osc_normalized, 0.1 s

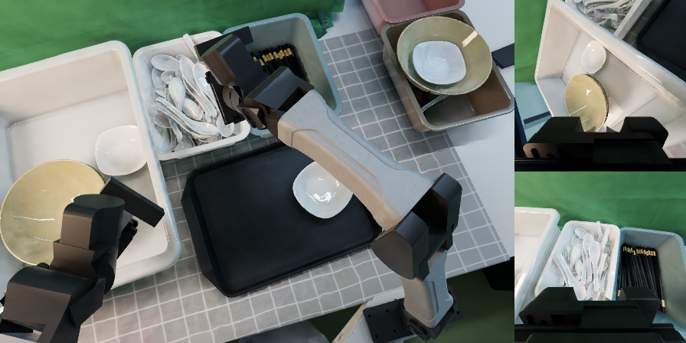R 484 -44 161, 63 17 -76, 20 -98 -5, 25. L 283 263 185, 55 21 -81, -59 -59 -55, 21. Camera 154 -12 766, 30 -7 -95, -26 -97 -1

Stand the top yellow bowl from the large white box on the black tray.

[0.000, 0.014, -0.002, -0.006, -0.003, 0.014, 0.33, -0.001, 0.013, -0.001, 0.011, 0.005, -0.003, 0.45]
